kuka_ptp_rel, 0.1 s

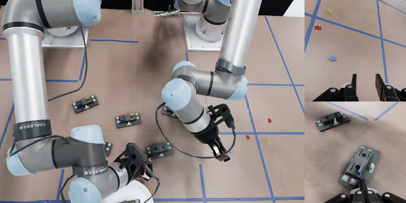R joints 100 -31 53 -85 -51 -130, 654 53 20, -48 56 -68, 76 65 0, 0. L joints -101 -124 -101 -28 132 255, 665 297 98, 33 62 -71, 90 2 44, 32. Camera 871 14 798, -50 6 -86, 2 100 6

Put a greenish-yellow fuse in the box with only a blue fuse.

R: GRIP(0.4)
L: PTP_REL {A1 1.63, A2 -1.30, A3 -1.55, A4 4.19, A5 1.50, A6 5.31}
L: GRIP(31.7)
